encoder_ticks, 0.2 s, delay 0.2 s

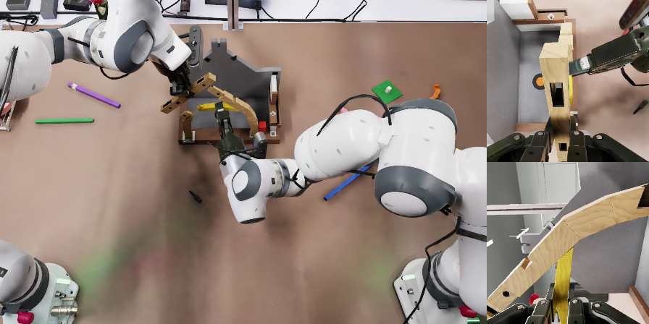R joints 60 37 6 -114 -128 104 -116, 469 50 185, 97 25 1, 1 0 -100, 16. L joints -20 8 -17 -115 -14 132 63, 481 130 253, -1 -27 -96, -100 2 0, 19. Camera -188 0 1147, 45 -2 -89, -1 -100 1
2727,2470,2120,754,595,3236,725,16,1822,2143,1850,741,1889,3550,2769,19

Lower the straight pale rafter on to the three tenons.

2727,2470,2120,754,595,3236,725,0,1822,2135,1850,731,1888,3549,2769,0
